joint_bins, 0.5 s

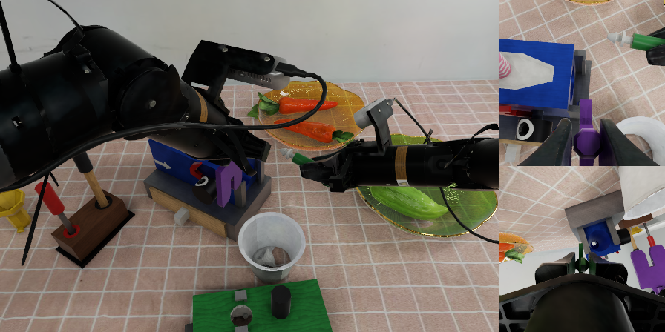R joints 8 110 -59 -82 -49 68, 414 -71 116, 41 81 -42, -78 55 31, 16. L joints -37 90 -79 8 45 -15, 353 52 221, 55 -27 -79, -45 -89 0, 15. Camera 13 19 529, 70 1 -71, -1 -100 -3

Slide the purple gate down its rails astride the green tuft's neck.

147 141 121 134 134 130 0 127 128 128 129 128 127 0
